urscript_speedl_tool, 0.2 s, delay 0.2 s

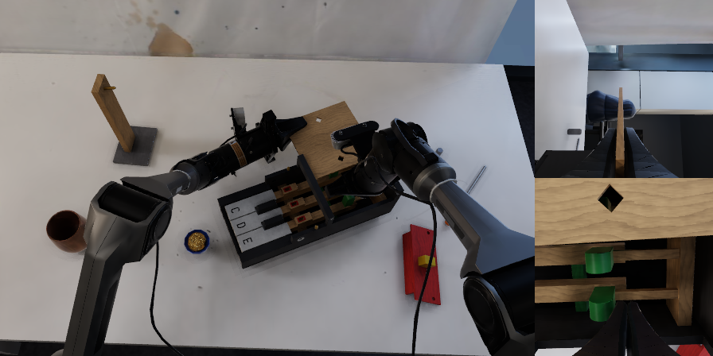R 177 754 367, -5 99 16, 95 -1 32, 0. L 63 754 516, 88 -1 48, 0 -100 -1, 4. Camera 875, 0 89 46, 100 0 0

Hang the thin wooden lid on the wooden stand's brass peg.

speedl(in_tool([0.000, 0.000, 0.000, 0.00, 0.00, 0.00]), a=5) # right
rq_move(255) # right
speedl(in_tool([0.022, 0.000, -0.004, 0.02, 0.07, 0.01]), a=5) # left
rq_move(255) # left
